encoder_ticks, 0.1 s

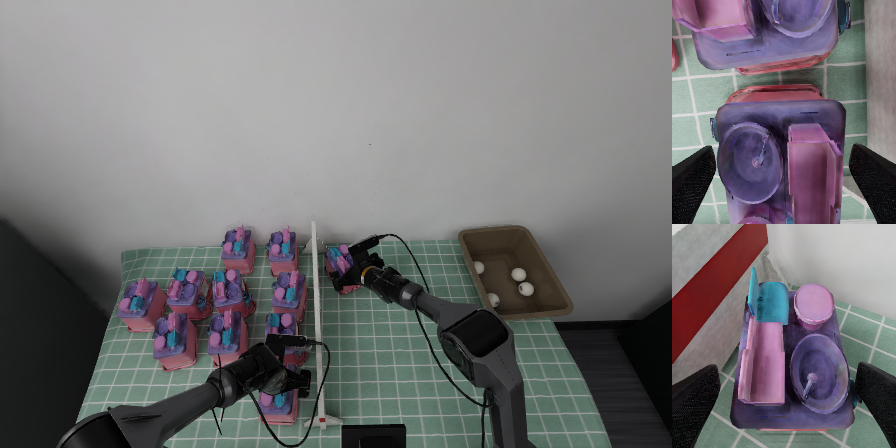R joints 30 122 -79 -16 3 17, 492 -28 85, 66 35 -66, 46 -89 -1, 99. L joints -43 82 -38 6 44 -41, 186 150 76, 15 1 -99, -10 -99 -3, 99. Camera -66 22 919, 66 -2 -75, -3 -100 -1
2391,3431,1144,1870,2082,2241,99,1556,2976,1612,2116,2544,1580,99

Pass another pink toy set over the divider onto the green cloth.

2391,3431,1144,1870,2082,2241,100,1557,2976,1612,2116,2544,1580,99
